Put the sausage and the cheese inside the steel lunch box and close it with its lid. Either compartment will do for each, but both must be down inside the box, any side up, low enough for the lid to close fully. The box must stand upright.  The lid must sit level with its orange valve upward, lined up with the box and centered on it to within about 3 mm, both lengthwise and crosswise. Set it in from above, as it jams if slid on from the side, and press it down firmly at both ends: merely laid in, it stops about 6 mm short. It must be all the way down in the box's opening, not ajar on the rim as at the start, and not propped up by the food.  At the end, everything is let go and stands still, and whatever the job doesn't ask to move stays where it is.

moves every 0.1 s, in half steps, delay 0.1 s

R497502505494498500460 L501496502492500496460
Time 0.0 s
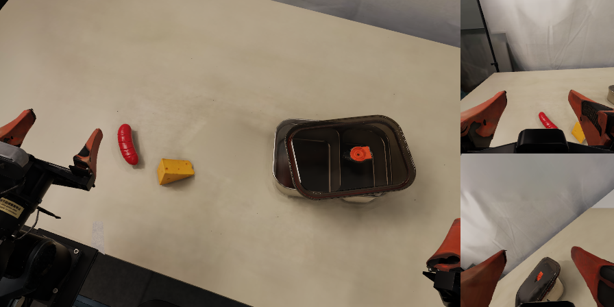C564 R577617278537496593572565474103 L436627326529511595595505470102

R494502508487496498460 L501492504487498494460
R489504516476492498460 L505484509475496487460
R485502524467488496477 L507476515466494482477
R482504527462486494490 L511474520461494477490
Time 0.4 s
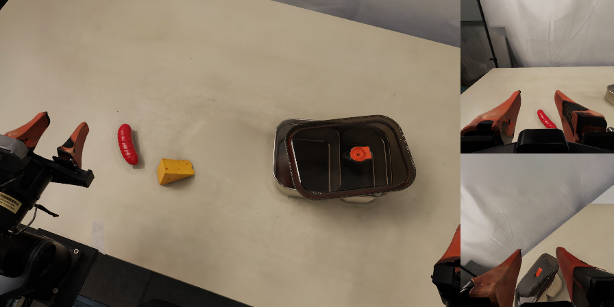C564 R576618279534504594572563471052 L436627326529518594596501471052

R480504530459484493500 L514474523458492474500
R480506530459482491500 L522476526458492474500
R481506532461480490500 L527478529458494474500
R483506531461480492500 L538480532458494474500
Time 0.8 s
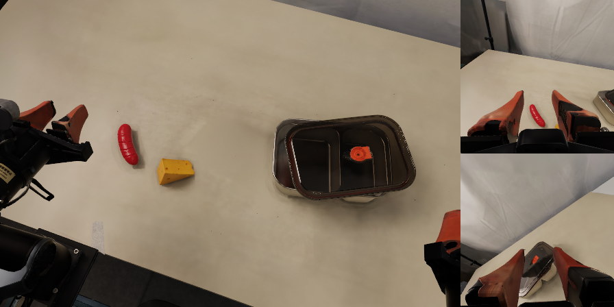C564 R573618284526524594576555465046 L438622330528536589596483477046

R484506533461480492500 L546482531456496477500
R486506534461478492500 L560486533454498477500
R489506535463476491500 L566488533456500481500
R489508537466474493500 L578494531459504484500
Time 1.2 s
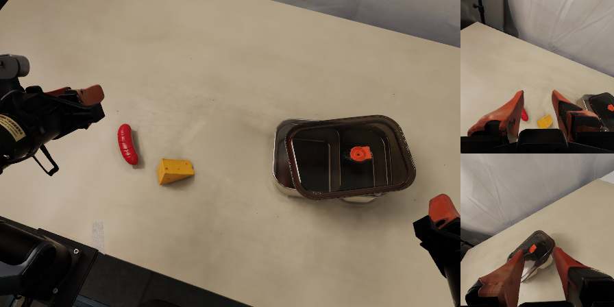C564 R571619289517543589581545463046 L445620335532554578593466486046

R489506537469476496500 L585498526459506486500
R492504528478482499500 L570500519468504487500
R496504527480484498500 L572504512471504489500
R498506530480482498500 L579508509470504491500
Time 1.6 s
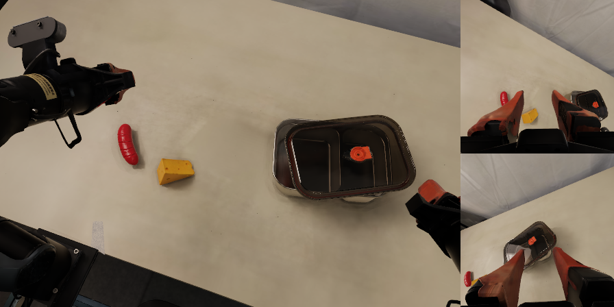C564 R569621295507557582586537466046 L457619340537566565591459491046

R498506530480482498500 L583508508470504491500
R498506532481480500500 L586512505470504493500
R501508534479480501500 L589516500471506495500
R501508535481480500500 L592516497471506495500
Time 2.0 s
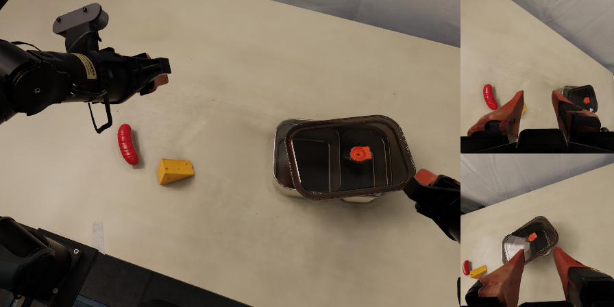C564 R569622300500566575590533471046 L469622341540575552589456495046

R502510537481480500500 L592518492472504497500
R503514539482478502500 L593522488472504497500
R505514539482478502500 L590524485472504499500
R505518540482478504500 L588528481475504500500
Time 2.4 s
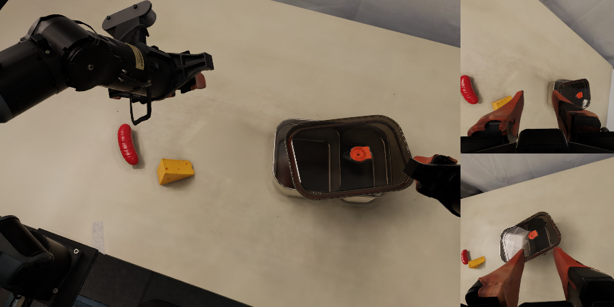C564 R570625306491575566592531478046 L484625341542582539589455500046

R508518542484476503500 L587530477475504500500
R508522544484476503500 L587532475477504499500
R511526545486476503500 L585534471477502501500
R511530545487476504500 L585536469478502503500
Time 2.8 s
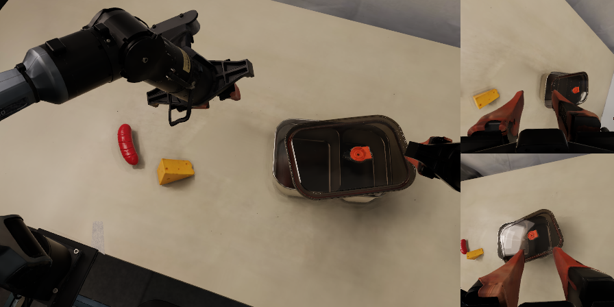C564 R571629313482581556594531486046 L497630338542587528590456503046

R513532546487476504500 L581536466478502503500
R513536546487474506500 L579538465478502503500
R516540547489474506500 L576540462480500504500
R515542544490476508500 L569540462480500504500
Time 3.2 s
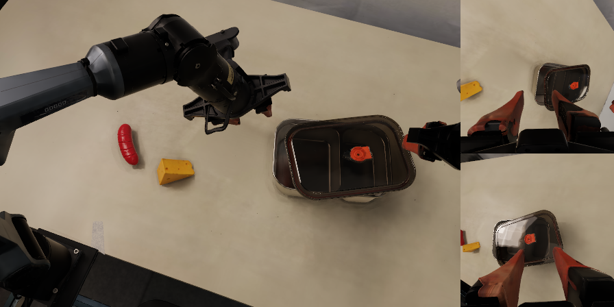C564 R574635321473584546595532496046 L510637334539590518591459506046

R508530531494482506500 L551530470486500503500
R506526525496484506500 L542526473488500502500
R505524521497486505500 L538522475488498502500
R507522521497488505500 L536522475490498501500
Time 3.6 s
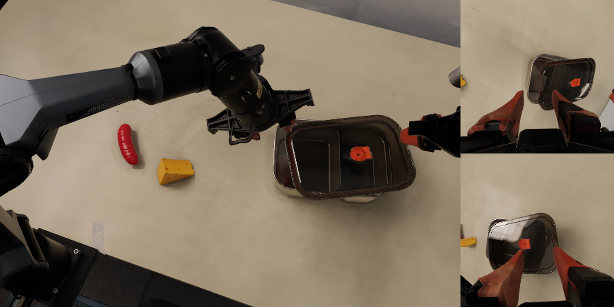C564 R576641327467585540594535504046 L518642330537592511592462509046

R506520517497490503500 L530520477491500503500
R505516515497490503500 L527516480492500503500
R504512511499492503500 L524512483492500501500
R503510509499492503500 L522510484494500500500
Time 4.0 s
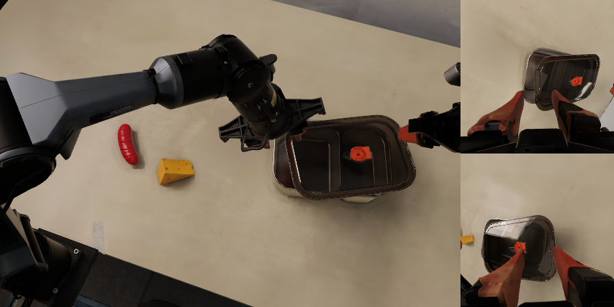C564 R577645330464586537593536508046 L522645328536593508593464511046

R503510509499494503500 L520510483494500500500
R503510509499494504500 L520512483494500502500
R503510508499494504500 L520512483494500502500
R502506506 L515508487
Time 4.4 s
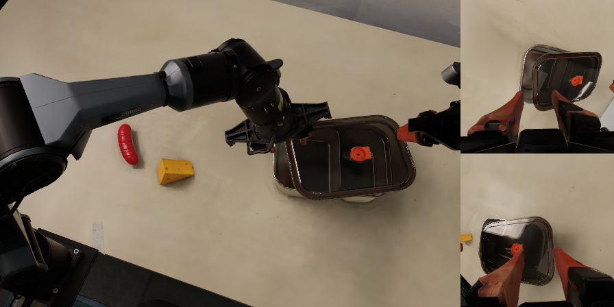C564 R578647331462586535592537511046 L524647326535593507593464511046

L509504489
L508500491
L508500491
L508500491
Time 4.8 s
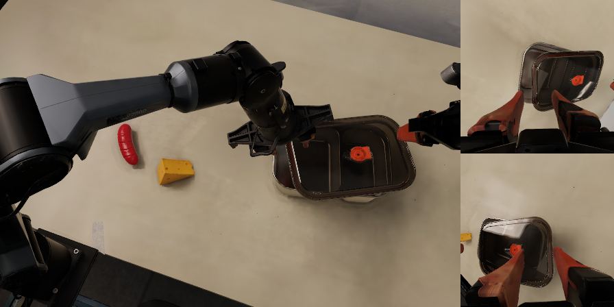C564 R578648331461586534592537511046 L525648326534594506593465512046

L508502491
L508502491
L508502491
L508500491
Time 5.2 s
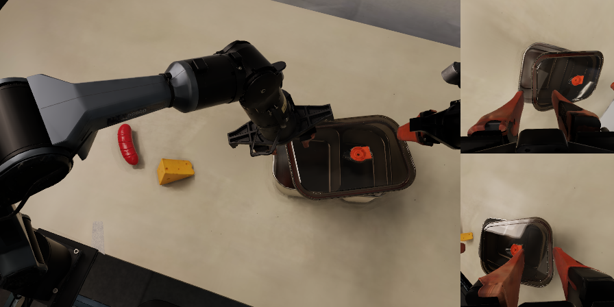C564 R578647332460585534592538512046 L525648326534594506593465512046

L506500492
L504502492
L504502492
L504502492
L504502492
L504502494
L504502494
L503500495
L503500495
L503500497
L503500497
L503500497
L503500497
L503500497
L503500497
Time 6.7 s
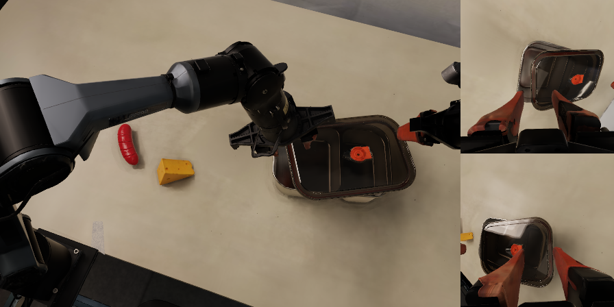C564 R578647332460585534592538512046 L525648325535594505593465512046

hold
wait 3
R503522497 L511520494
R506544492500502500500 L520540491500502500500
R506554492 L525550492
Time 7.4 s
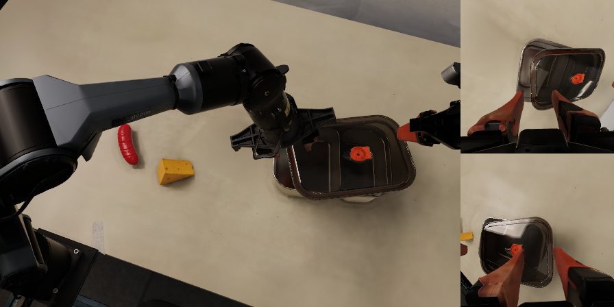C564 R578648331459585534591539513046 L526649324534594505593466512046

R504556494 L521550495
R501542497 L513538500
R499530498 L507528502
R497522499 L505522503
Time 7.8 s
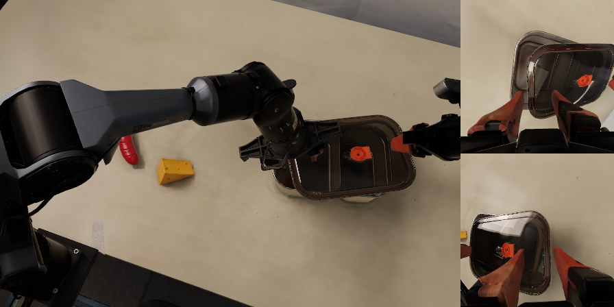C564 R578656330459585534591539512046 L529656323534594504593466511046

R493520498 L507520502
R484516497 L513516502
R480512496 L518510502
R478508497 L521504506
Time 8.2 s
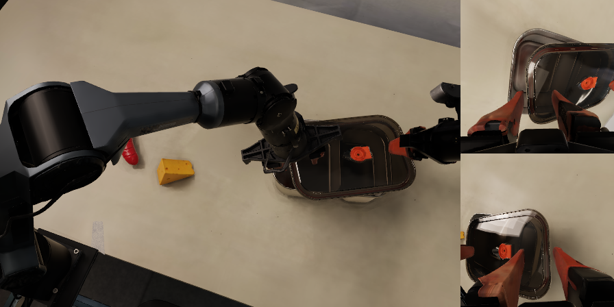C564 R577658330459585534591539511046 L531659323534594504593466511046

R478504497 L521498506
R478500497 L519498506
R473500496 L521496506
R468498494 L521496506
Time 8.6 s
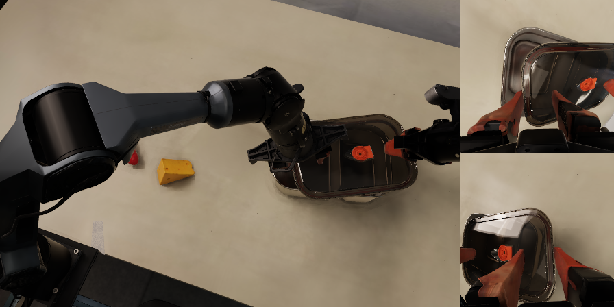C564 R577659330462585536592537511046 L533660324533594503593467512046

R466498493 L518496504
R465498489496498506500 L516498503503502495500
R465498489496496506500 L515498501504502494500
R465496489496496506500 L514498504504502494500
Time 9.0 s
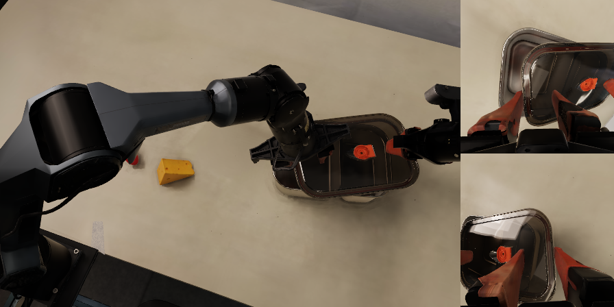C564 R578659331464586537593535510046 L534659324532595503594468513046

R465496489496496506500 L516498503503502495500
R463498489496496506500 L513498502504502494500
R462498487496494506500 L513498502504502494500
R464498487496494506500 L513498502504502494500
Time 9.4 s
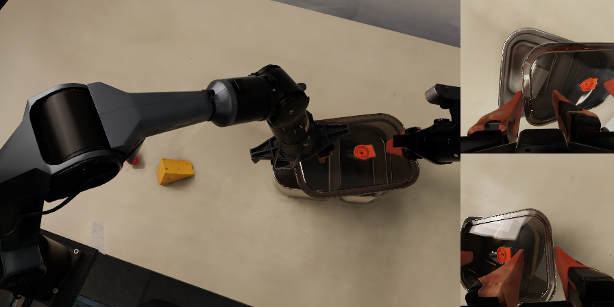C564 R578659331465586538593535509046 L534659324532595503594468513046

R462496487496494506500 L513498502504502494500
R462498487496494506500 L513498502504502494500
R462498487494494508500 L513498502504502494500
R462498487494494508500 L513498502503502495500
R458472487494494508500 L518474502
R453448486494494508500 L522450503503502495500
R449426475494496508500 L515428495503504495500
R441414463494496508500 L508416487504506494500
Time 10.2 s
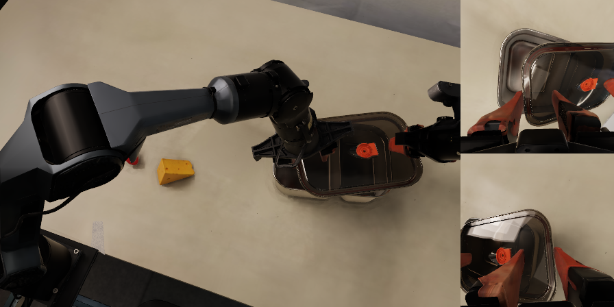C564 R578656331467586539594533507046 L534656324532595502594468513046

R426438438495498510500 L494434464504508494500
R419466417493498511500 L486456446504510494500
R423488427492496513500 L490478451504510494500
R422498425492498513500 L489490449504510492500
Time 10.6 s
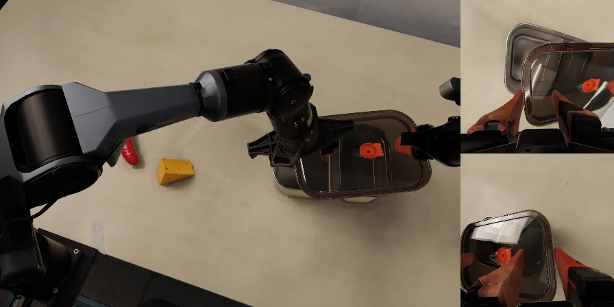C564 R576647324469586541595532503046 L531648319531595501595469509047

R420498419496500512500 L488492445503510491500
R426498432496498512500 L494492456505510490500
R424498431496500512500 L493490454503510491500
R422498425496502512500 L490490446503510491500
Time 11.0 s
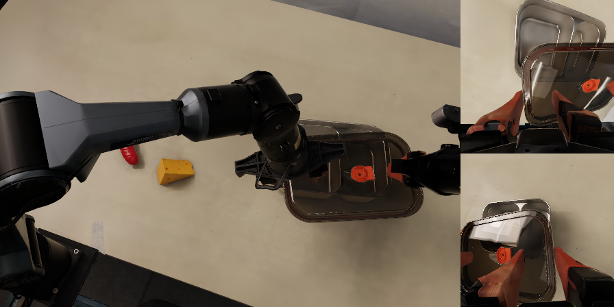C564 R571647313471587541595532500046 L526649310530595500595470504047

R428496436496500512500 L497490454502508489500
R428498431496500512500 L497490448502510489500
R426498424498502511500 L495490442504510488500
R431498433496500512500 L500490449502510489500
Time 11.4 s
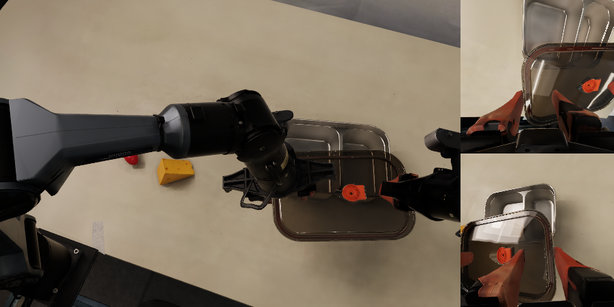C564 R566647304473586543595532495046 L521649302529596498596471500047

R430500429496500512500 L499490448502510487500
R428500423496502514500 L497488442504512486500
R433500434496500514500 L502488451504510486500
R434504429496500514500 L504490448504510486500
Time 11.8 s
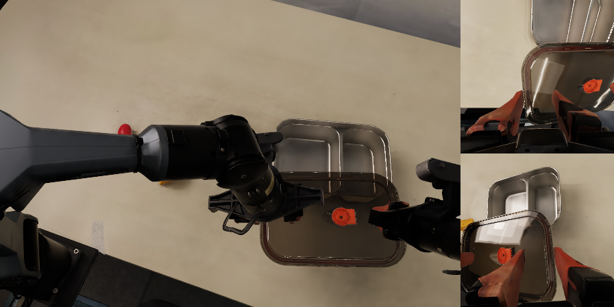C564 R561647293475586544595531492046 L516650294528596497596471497047

R431506422496502512500 L502492442503514484500
R437508431494502515500 L507490453503512484500
R444534445492500515500 L514514466505510484500
R452558457494498515500 L521536476504506482500
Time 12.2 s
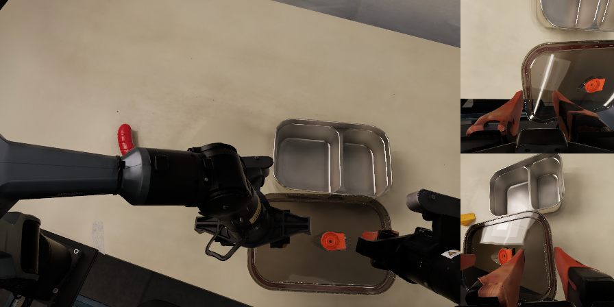C564 R556649284477586546594531488046 L511652285527596495596473492047

R459576472496496512500 L529554486504504482500
R467584484498496511500 L537560496504502480500
R472556492499496509500 L540536501502500480500
R472556492499496511500 L543536502502502480500
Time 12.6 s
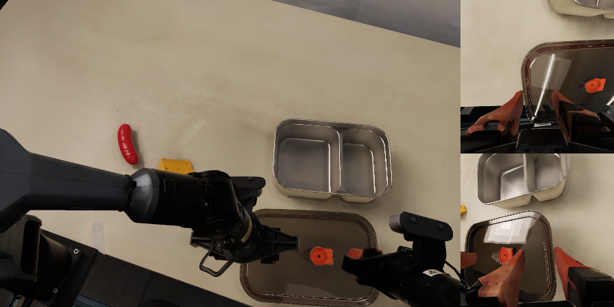C564 R554660281477586546594532488046 L509664283526596495596473490047

R472564491498496511500 L540540501502502480500
R471560489497494509500 L541538503504502482500
R470550487497494509500 L539526504504502482500
R470540485496494512500 L540514506504502482500
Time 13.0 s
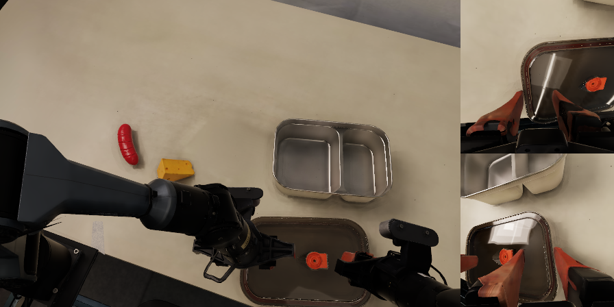C564 R554670281477586546594532486046 L509674282527596494596473490047

R468534486498492511500 L538510506504502482500
R480520484498490513500 L518506509505500484500
R494508483501490515500 L498502511504500486500
R504498482501490515500 L479500513503500491500
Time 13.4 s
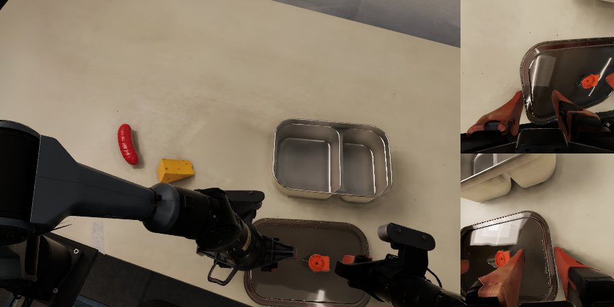C564 R556675281478586545593532484046 L511676282532595495594468489047

R514496480499488509500 L462500513
R513470483497490505500 L458474514
R507444489497492503500 L462446513
R502440493495494504500 L451446531500494506500
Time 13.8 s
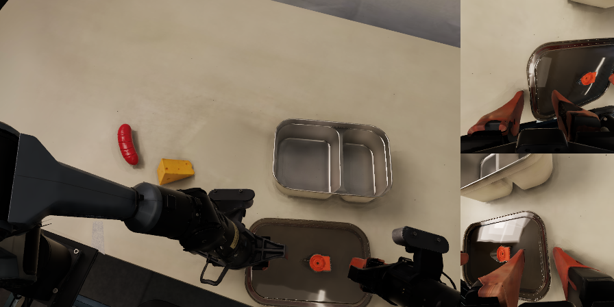C564 R559672280472584546592537489046 L508673283537593495592463488046

R502452493494494502500 L434462550500488513500
R505464496496492499500 L429478558501486516500
R503478495496494499500 L421490560500484519500
R500490494 L415496562501484521500
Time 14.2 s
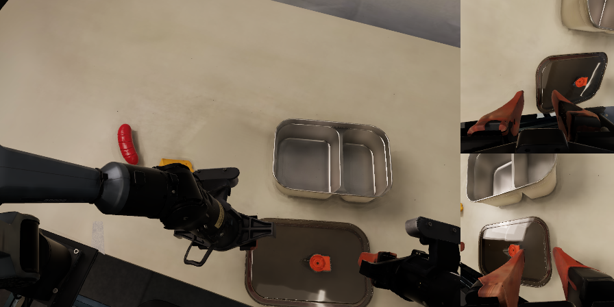C564 R560664280470584544592538491046 L502666290535594498594465493046

R500498494 L414498563501486521500
R500500494 L413500561501486521500
R501500496 L413498561500486519500
R499500496 L414498558502488518500
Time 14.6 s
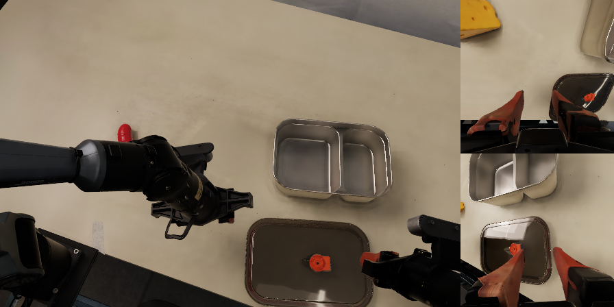C564 R560663280469585543592538491046 L491664300527596501596473503046

R499500496 L414498558500488519500
R499502496 L412498559500488519500
R499502496 L414498557500488519500
R499502496 L413498555501488521500
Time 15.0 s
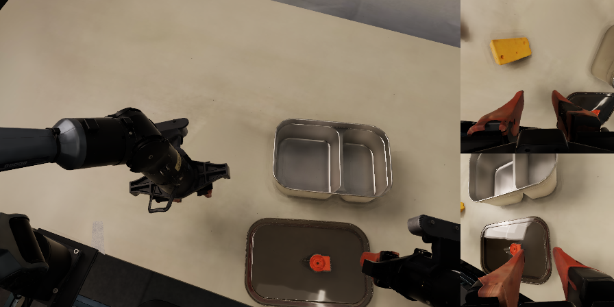C564 R560663280469585543592538491046 L481663311521598505597478511046

R499500496 L412498553499488522500
R501502496 L413498555498488520500
R501500496 L417494555499488517500
R499500496 L420492558499488517500
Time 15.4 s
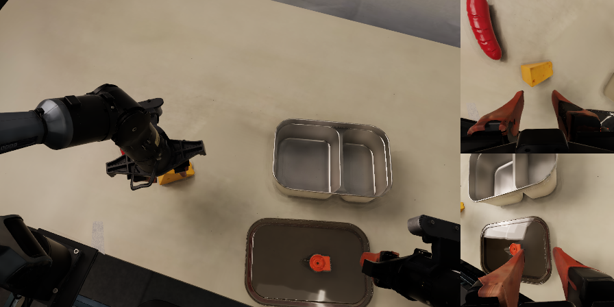C564 R560663280469585543592538491046 L470663320513599506597486520046

R499500496 L422490558499488517500
R499500496 L425492553499488517500
L430496543498490518500
L437498534497492516500
